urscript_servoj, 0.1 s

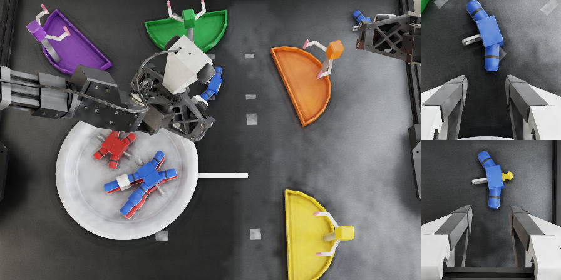R joints -44 -18 61 -58 29 94, 259 -318 92, 61 5 -79, 3 -100 -4, 33. L joints 8 19 29 58 26 -87, 145 29 43, 43 -39 -82, -69 -73 -2, 33. Camera -160 2 802, 28 0 -96, 0 -100 0
servoj([-0.7674, -0.3058, 1.0650, -1.0185, 0.5019, 1.6379]) # right
rq_move(127) # right
servoj([0.1462, 0.3264, 0.5055, 1.0098, 0.4538, -1.5166]) # left
rq_move(124) # left

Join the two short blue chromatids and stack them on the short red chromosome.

servoj([-0.7600, -0.1911, 1.0578, -1.1443, 0.4952, 1.7923]) # right
rq_move(122) # right
servoj([0.1528, 0.3184, 0.4790, 0.9877, 0.4569, -1.4972]) # left
rq_move(121) # left
